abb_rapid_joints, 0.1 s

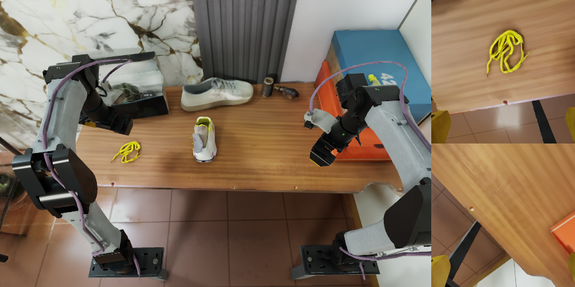R joints 3 87 80 -77 -7 -47, 280 -275 176, 9 13 -99, 76 -65 -1, 93. L joints 8 105 102 -81 -1 23, 356 362 189, 11 3 -99, -26 -97 -6, 93. Camera -96 27 844, 51 2 -86, -1 -100 -3
T_ROB_R: MoveAbsJ [2.8,87.1,79.9,-77.0,-7.4,-46.5], vmax, fine, tool0;
T_ROB_R: g_MoveTo 93.5;
T_ROB_L: MoveAbsJ [8.1,104.6,102.4,-81.3,-0.6,23.0], vmax, fine, tool0;
T_ROB_L: g_MoveTo 93.4;

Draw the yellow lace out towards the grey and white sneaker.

T_ROB_R: g_MoveTo 93.9;
T_ROB_L: MoveAbsJ [13.6,105.1,103.3,-82.8,0.0,33.1], vmax, fine, tool0;
T_ROB_L: g_MoveTo 94.2;
